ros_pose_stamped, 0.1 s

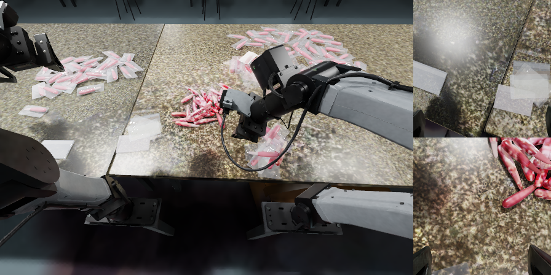R 225 -75 148, 29 43 -86, 95 -22 21, 77. L 233 406 314, 46 19 -87, 39 -92 1, 98. Camera -90 0 548, 55 3 -83, 4 -100 -2
right_pose: {position: {x: 0.2254, y: -0.0746, z: 0.1476}, orientation: {x: -0.739, y: -0.618, z: -0.258, w: 0.074}}
right_gripper: {position: 0.0766}
left_pose: {position: {x: 0.2331, y: 0.4057, z: 0.3140}, orientation: {x: -0.947, y: -0.194, z: -0.252, w: 0.047}}
left_gripper: {position: 0.0981}

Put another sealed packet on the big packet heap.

right_pose: {position: {x: 0.2043, y: -0.1456, z: 0.1331}, orientation: {x: -0.710, y: -0.661, z: -0.236, w: 0.061}}
right_gripper: {position: 0.0697}
left_pose: {position: {x: 0.2331, y: 0.4054, z: 0.3140}, orientation: {x: -0.947, y: -0.193, z: -0.252, w: 0.047}}
left_gripper: {position: 0.0982}
